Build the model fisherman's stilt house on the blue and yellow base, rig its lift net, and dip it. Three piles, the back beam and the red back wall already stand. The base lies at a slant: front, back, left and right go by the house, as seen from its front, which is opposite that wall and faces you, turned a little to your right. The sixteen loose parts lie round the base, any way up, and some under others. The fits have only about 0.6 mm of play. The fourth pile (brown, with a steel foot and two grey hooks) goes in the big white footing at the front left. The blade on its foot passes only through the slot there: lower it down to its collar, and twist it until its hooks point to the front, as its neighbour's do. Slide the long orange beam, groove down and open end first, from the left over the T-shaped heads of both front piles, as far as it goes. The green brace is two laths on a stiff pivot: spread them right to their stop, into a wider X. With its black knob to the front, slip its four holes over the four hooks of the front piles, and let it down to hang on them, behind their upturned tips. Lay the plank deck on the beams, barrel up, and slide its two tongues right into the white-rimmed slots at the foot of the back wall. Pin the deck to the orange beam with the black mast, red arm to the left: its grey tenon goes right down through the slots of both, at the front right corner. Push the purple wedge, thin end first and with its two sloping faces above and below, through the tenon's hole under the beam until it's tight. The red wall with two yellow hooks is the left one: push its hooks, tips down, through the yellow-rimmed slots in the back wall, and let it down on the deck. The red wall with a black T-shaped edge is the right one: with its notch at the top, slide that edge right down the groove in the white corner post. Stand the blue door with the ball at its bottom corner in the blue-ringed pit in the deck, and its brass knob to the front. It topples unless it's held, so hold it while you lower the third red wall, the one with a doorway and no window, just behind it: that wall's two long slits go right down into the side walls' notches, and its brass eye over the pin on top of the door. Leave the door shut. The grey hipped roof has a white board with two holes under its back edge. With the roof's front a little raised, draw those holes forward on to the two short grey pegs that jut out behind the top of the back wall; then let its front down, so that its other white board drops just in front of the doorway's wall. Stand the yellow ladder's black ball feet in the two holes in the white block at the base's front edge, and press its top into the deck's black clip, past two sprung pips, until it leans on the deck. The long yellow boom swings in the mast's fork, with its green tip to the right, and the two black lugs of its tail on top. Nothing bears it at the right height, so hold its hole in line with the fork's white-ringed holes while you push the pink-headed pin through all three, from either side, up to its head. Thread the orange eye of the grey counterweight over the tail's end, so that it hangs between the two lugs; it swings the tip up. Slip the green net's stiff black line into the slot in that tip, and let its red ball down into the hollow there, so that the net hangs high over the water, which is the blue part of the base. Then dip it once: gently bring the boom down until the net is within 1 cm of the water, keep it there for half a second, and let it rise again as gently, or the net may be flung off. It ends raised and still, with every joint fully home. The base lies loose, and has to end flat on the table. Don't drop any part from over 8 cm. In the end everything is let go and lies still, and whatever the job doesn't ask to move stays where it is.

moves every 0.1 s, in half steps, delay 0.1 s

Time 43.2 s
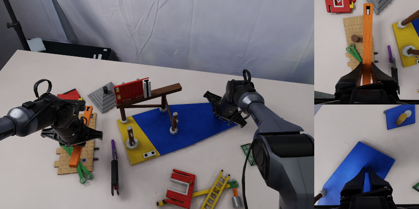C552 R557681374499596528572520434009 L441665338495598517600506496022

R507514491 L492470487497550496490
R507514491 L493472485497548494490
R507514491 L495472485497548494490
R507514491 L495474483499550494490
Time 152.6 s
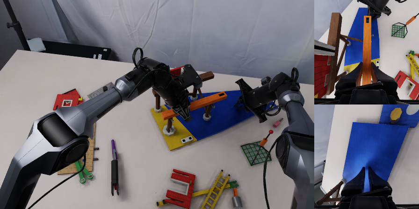C552 R576681385473590535548544424008 L524655364543588519540500408022

R508520501 L510498500
R508518501 L510498500
R508520501 L508498501
R509520503 L508498501
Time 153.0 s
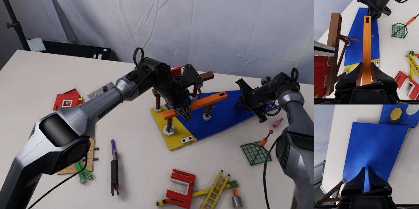C552 R576681385473590535548544424008 L525655364543589519540500408022

R509518503 L508498501
R508520501 L506498501
R508520501 L504498499
R508520501
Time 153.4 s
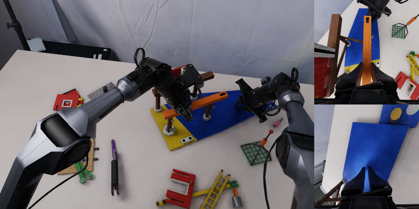C552 R576681385473590535548544424008 L525655364543588519540501408022

R509518503
R509520503
R508520501
R508520501
R508520501
R509518503 L496498503
R508520501 L490498502501500496490
R508520501 L498498500500500498490
R508520501 L506500499500502500490
R508520501 L506498499
